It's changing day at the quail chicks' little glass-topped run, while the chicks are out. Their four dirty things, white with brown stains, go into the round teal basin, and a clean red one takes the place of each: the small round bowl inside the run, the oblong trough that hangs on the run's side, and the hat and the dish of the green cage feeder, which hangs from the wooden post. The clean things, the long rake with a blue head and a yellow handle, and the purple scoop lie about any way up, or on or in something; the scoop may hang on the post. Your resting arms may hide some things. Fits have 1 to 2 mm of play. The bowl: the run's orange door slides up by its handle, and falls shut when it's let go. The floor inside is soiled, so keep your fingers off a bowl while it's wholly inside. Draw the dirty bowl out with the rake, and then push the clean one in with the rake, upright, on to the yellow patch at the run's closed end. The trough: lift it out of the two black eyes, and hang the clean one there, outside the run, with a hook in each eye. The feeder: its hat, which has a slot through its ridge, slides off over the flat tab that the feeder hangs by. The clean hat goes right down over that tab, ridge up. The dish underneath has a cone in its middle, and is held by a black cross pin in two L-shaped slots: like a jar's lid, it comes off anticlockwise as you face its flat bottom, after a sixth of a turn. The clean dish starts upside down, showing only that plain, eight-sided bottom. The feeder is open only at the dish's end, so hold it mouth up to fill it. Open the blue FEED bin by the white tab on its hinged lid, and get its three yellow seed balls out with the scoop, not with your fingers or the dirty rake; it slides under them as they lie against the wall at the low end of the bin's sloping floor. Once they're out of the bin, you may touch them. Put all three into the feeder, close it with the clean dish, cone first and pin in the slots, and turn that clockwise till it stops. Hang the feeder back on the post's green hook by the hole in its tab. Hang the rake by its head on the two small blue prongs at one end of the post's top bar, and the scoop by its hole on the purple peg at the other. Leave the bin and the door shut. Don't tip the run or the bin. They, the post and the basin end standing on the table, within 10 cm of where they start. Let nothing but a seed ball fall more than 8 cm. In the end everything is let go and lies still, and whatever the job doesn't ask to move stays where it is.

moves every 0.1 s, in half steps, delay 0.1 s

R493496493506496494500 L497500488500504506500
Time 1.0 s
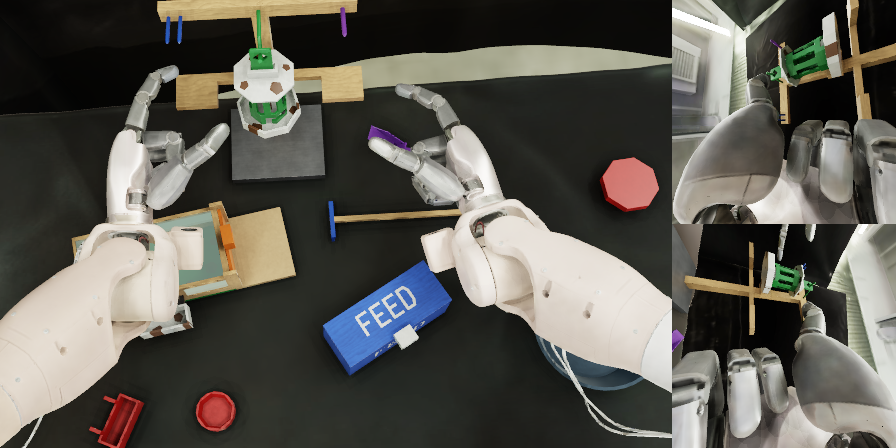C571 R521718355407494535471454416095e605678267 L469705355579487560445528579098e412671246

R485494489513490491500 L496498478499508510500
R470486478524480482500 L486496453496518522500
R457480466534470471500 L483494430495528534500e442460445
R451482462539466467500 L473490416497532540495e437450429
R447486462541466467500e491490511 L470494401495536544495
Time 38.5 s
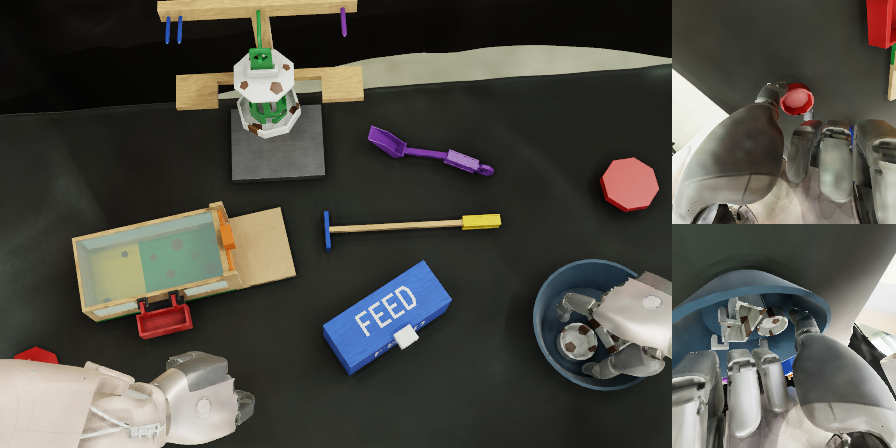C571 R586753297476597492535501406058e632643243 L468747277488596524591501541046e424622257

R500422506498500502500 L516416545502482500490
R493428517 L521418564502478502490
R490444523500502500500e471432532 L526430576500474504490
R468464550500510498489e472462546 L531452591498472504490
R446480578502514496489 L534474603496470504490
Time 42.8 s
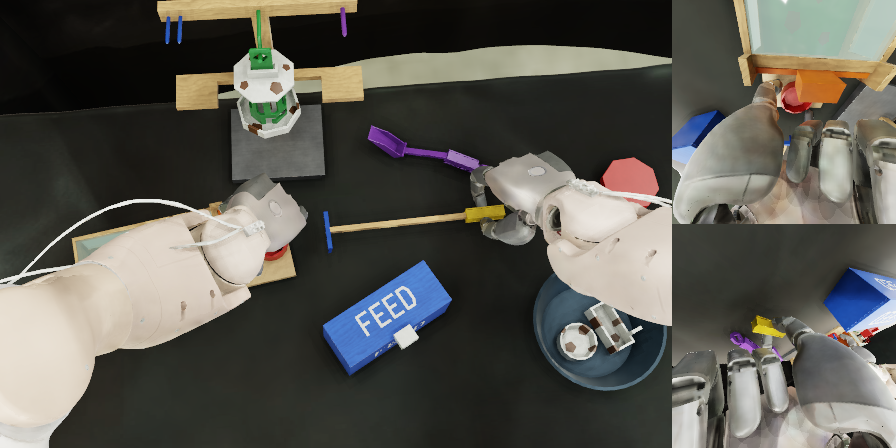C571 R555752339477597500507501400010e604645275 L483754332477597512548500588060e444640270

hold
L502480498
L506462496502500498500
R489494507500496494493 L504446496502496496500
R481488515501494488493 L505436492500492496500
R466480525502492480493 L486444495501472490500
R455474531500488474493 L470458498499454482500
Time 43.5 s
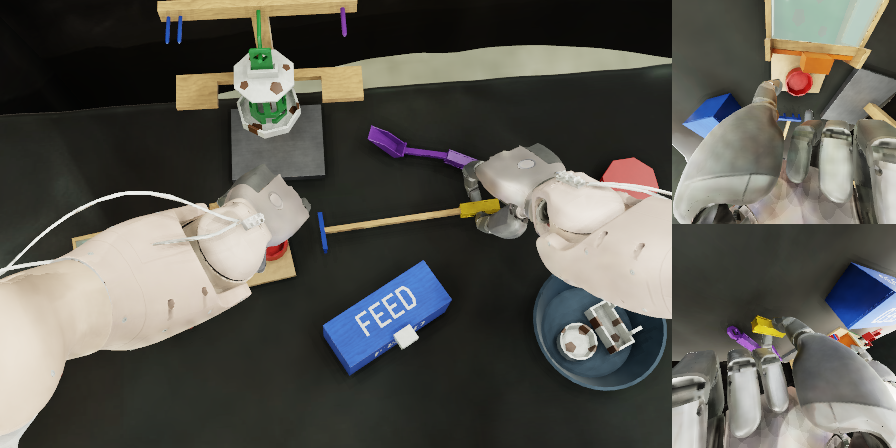C571 R552750341484599499510501401010e601644277 L484742330480597511542498591060e440633268

R464478523502490480493 L462466497496444478494
R477486516501494488493 L458468497496438476494
R491494507500496494493 L460472497498442478500
R496498502 L464474497498448480500
L476482498497464486500e493480489
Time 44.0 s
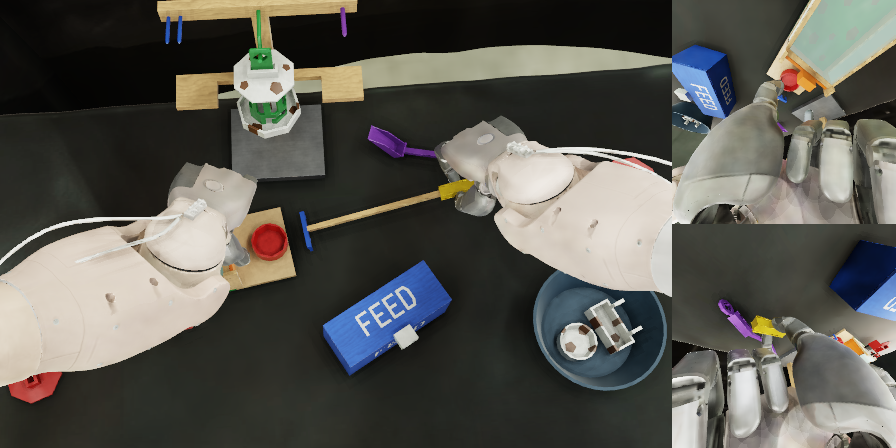C571 R546746346497600499517500401010e592640280 L475733329498600502490498599056e428630262

L486488499499478492500e512474499
L496492500500492498500
hold
hold
hold
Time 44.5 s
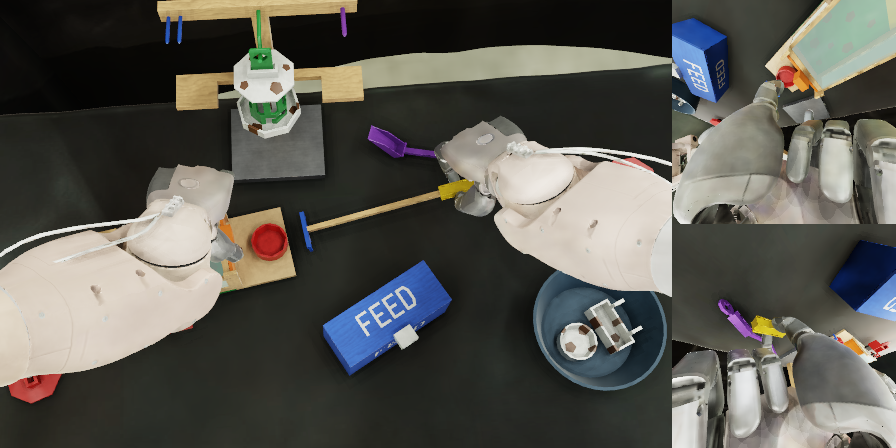C571 R546746346497600500517500401010e592640280 L472730329503600501476500597056e428627261

L498514500500500500490
L500526498500500500490
L502536498500500500493
L502544500e536510521
L502536498e541502519
L504524500
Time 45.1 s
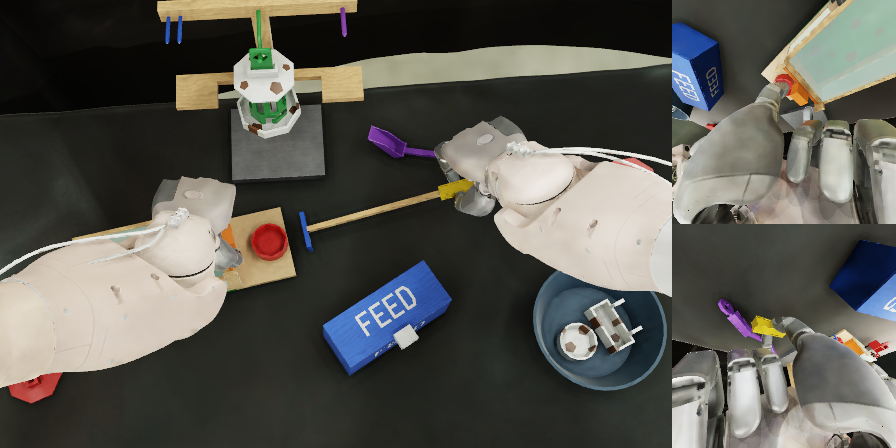C571 R546746346497600500517500401010e592640280 L472739328503600501476500597042e432630264

L500514500500500500467
L500504500500500500467
L500500500500500500488
L500500500500500500488
L500500500500500500488
L500486500
L500472500
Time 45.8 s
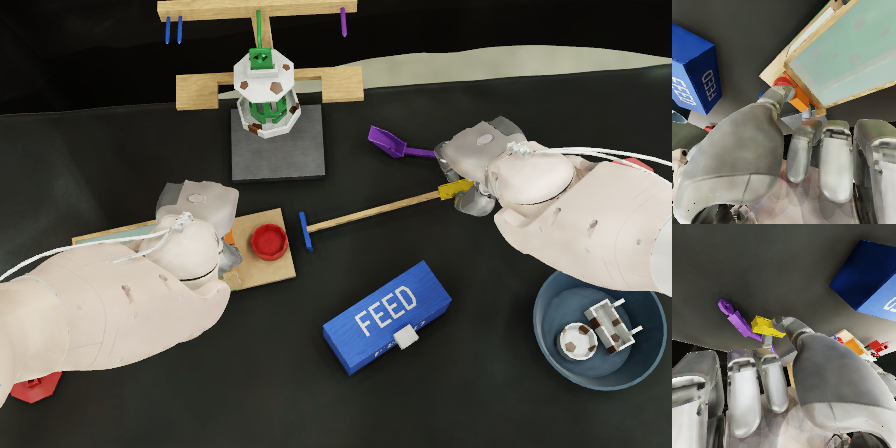C571 R546746346497600500517500401010e592640280 L473740328503600501476500597023e434629265

L500460500e517454493
L500450500e523446490
L500460500
L500472500
L500486500
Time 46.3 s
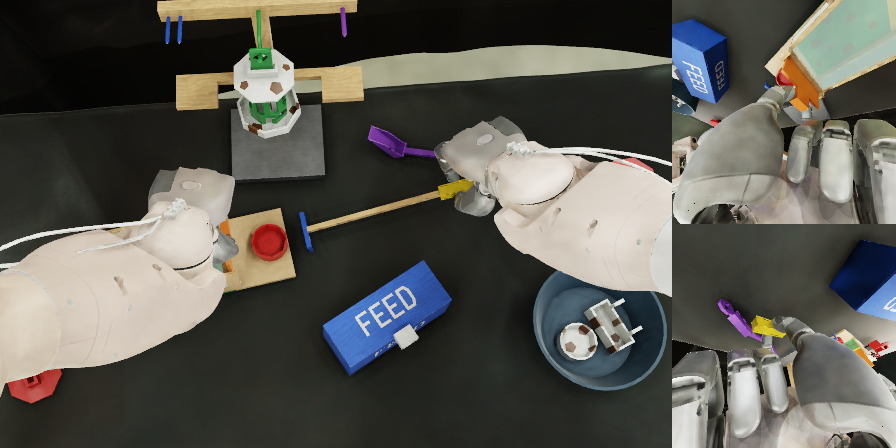C571 R546746346497600500517500401010e592640280 L473731328503600501476500597023e436621263

Le512490501
Le512492501
hold
hold
hold
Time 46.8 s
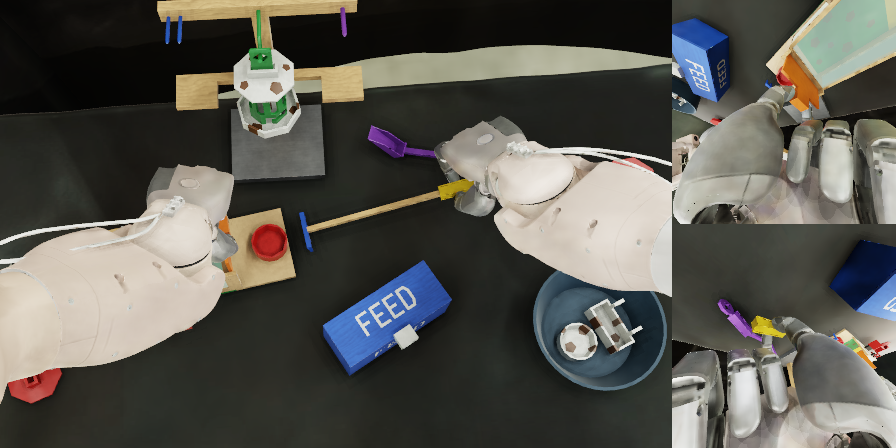C571 R546746346497600500517500401010e592640280 L473729328503600501476500597023e438619263

R490502497500500502493
R479506492502500504493
R471506490
R467504489500498502493 Le522488502
R455504488 Le528486504
R445504486500500504493
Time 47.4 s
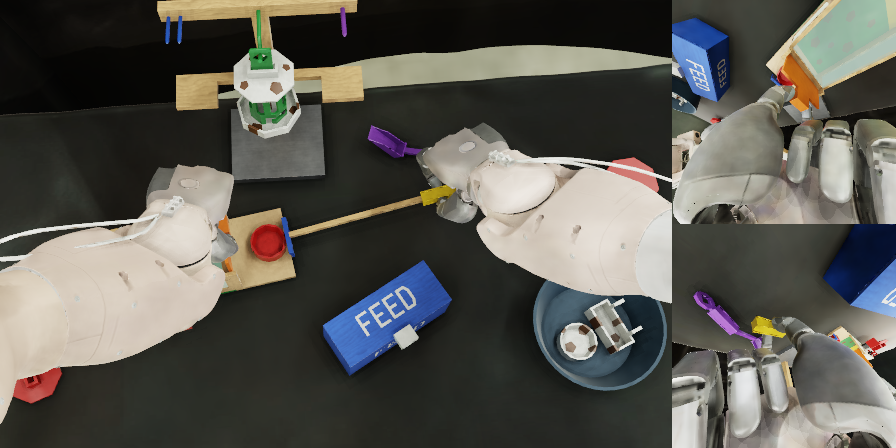C571 R538747344495600500517501402010e589641281 L473729328503600501476500597023e440618263

R433504481
R429506480498500502493
R425508480498500504493 Le526488502
R427508480 Le528488502
R427508482500498504493
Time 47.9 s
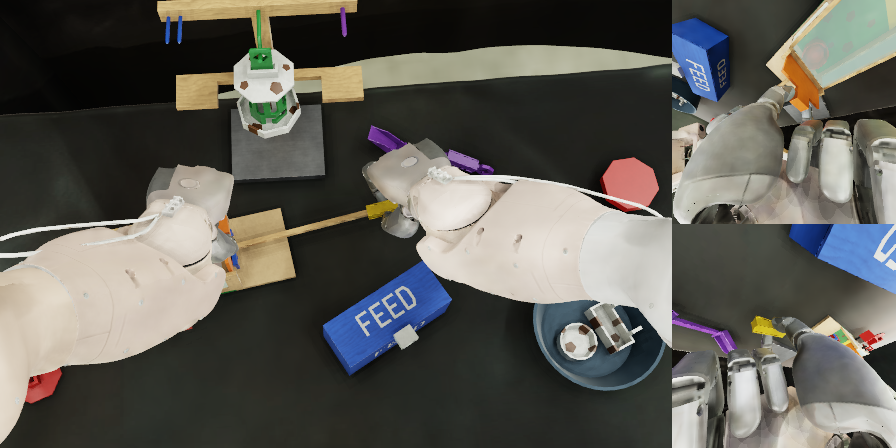C571 R520749339492600499517501401010e580644284 L473729328503600501476500597023e442617263

R425508482
R425508480500500504493
R425508480
R427508482498500504493e446510502
R427508480
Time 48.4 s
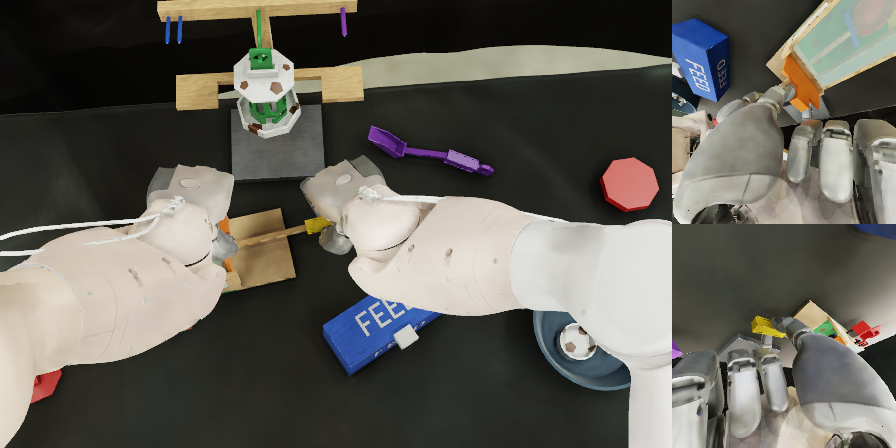C571 R498751334487599499516501401010e568648285 L473729328503600501476500597023e444616263

R445504486500498502493 Le514494501
R465504489 Le516494501
R500500498
R526496504
R559490517
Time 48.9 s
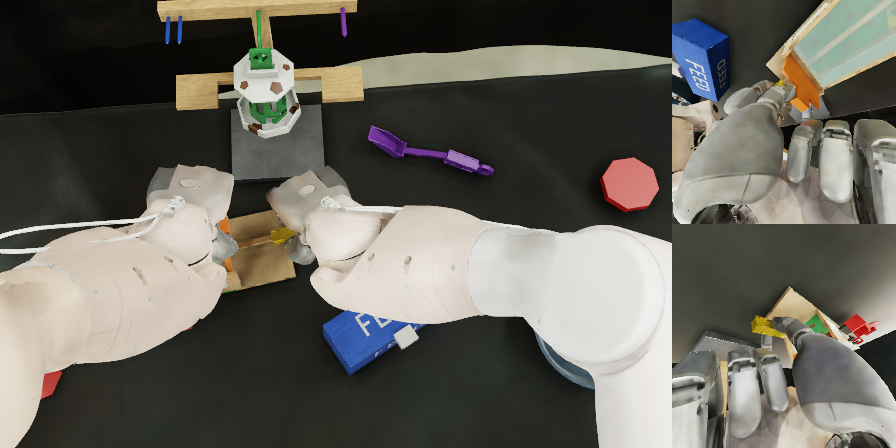C571 R492751332487599498517501401010e564649285 L473729328503600501476500597023e445616263

R581488520
R590490523500500496493
R590490523
R591490521502500496493
R593490521e541474491
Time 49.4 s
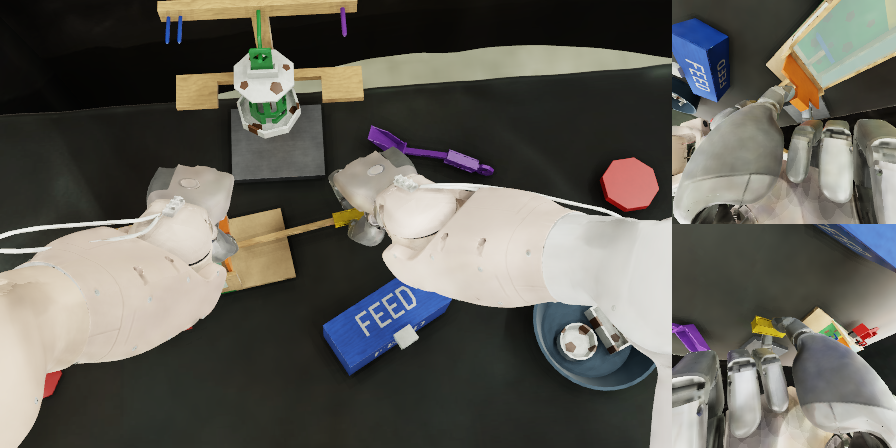C571 R513749337489599499517501402010e576644285 L473729328503600501476500597023e445616264

R587488521e539476491
R583488521
R571484514498500506493 L500512500
R560478507497500514493 L500526500
R544482503497500512493 L500538500
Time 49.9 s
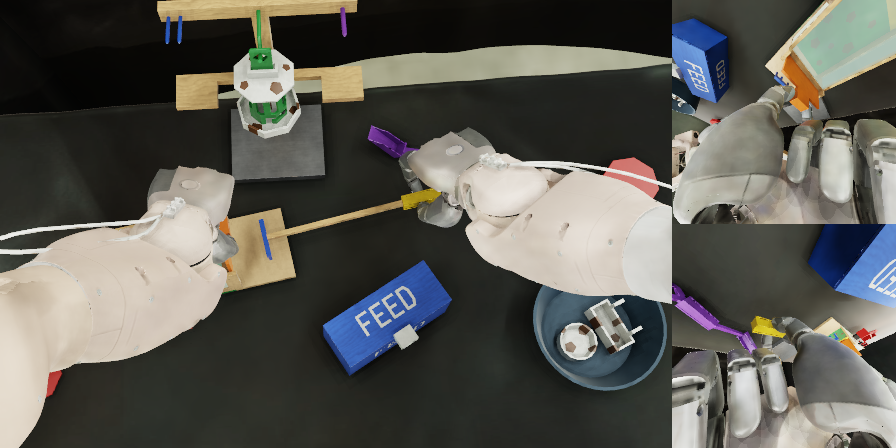C571 R535745342486599498517501402010e588639282 L473731328503600501476500597023e446617264

R530488502498500506493 L500546500
R514494501 L500540500
R504500500 L500530500
L500514500500500500522
L500500500500500500522
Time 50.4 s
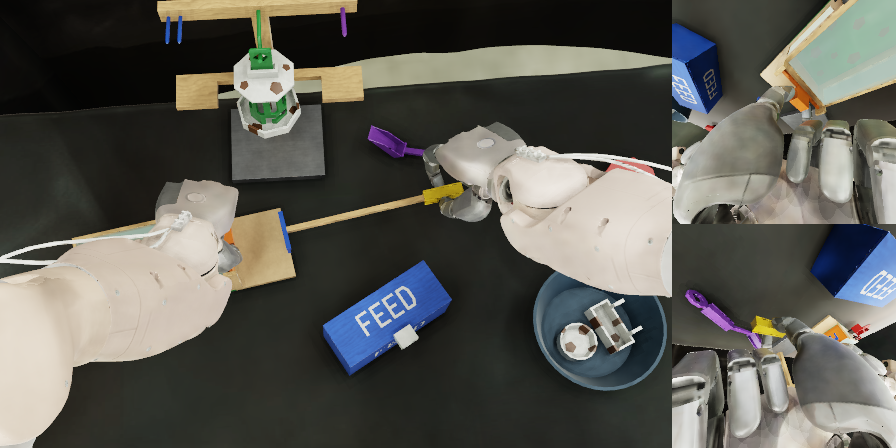C571 R540743343481598497517500401010e593638280 L473741328503600501476500597025e447624267

L500498500500500500513
hold
hold
hold
L498482500
L498464500
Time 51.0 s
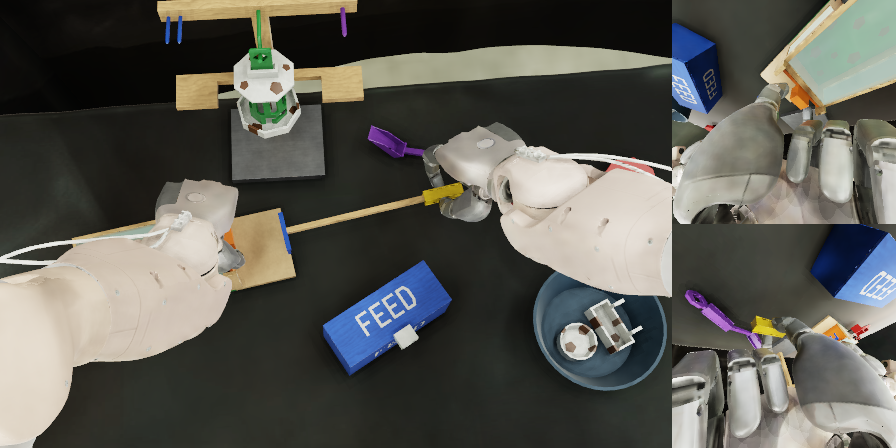C571 R540743343481598497517500402010e594638280 L472739328503600501476500597040e447622266

L502442502502502500500
L504426500
R490494497502504504493 L534420507508512497496
R480490494501506510493 L561418513516522495500
R457478487505510518493 L565426513516524497495
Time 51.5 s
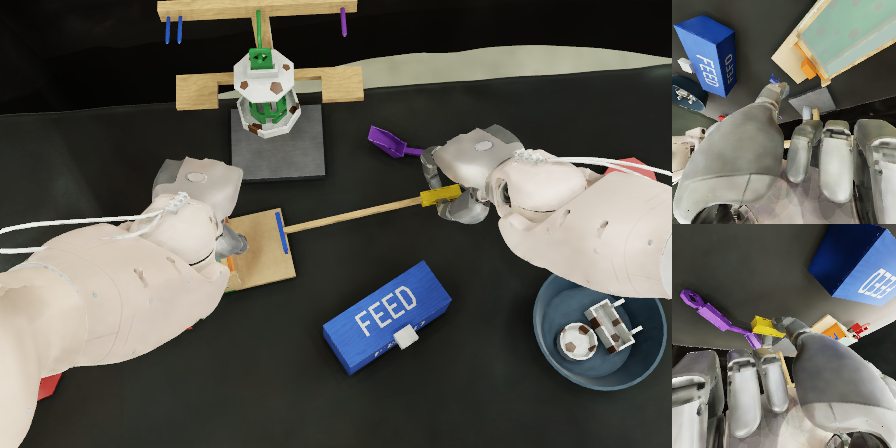C571 R538742342479598498516501401010e594638279 L478722329504600505483496598039e446612261

R437470479506516527493 L563434513514524497500
R424464478505520533493 L545454510510518497500
R416462473507522535493 L526474504506510498500
R428466476506518529493 L512488501
R443474481504514522493 L504496500
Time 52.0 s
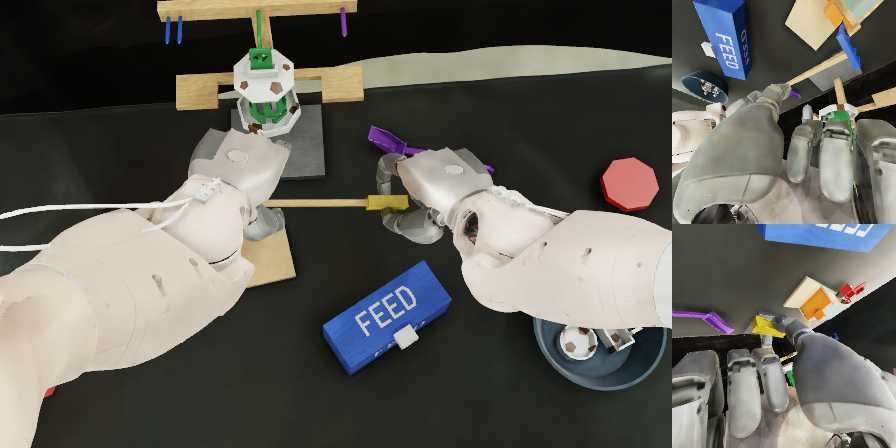C571 R519733336454588508498509400009e596640279 L489710331508599514498487599035e448605258

R463482487503510516493 Le488506501
R479490492501506510493 Le486506501
R490494497
hold
hold
